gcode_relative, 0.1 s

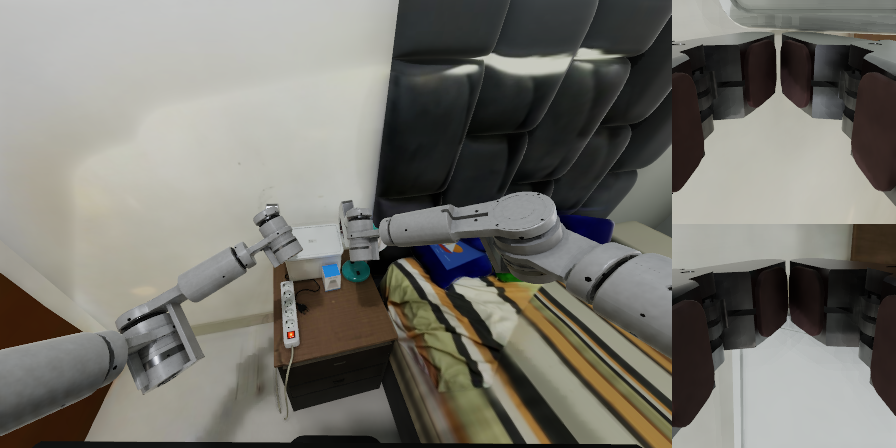R 861 -31 204, 71 6 -70, -69 -15 -71, 17. L 815 254 207, 68 18 -71, -72 -4 -70, 18. Base. Camera 58 1 850, 80 0 -61, 0 -100 0

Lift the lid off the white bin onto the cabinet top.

T1 G91 G1 X-5.2 Y1.0 Z-1.3 A0.4 B0.4 C0.1 S18.8
T2 G91 G1 X-3.6 Y-1.8 Z1.7 A-0.6 B-0.3 C-0.1 S18.2
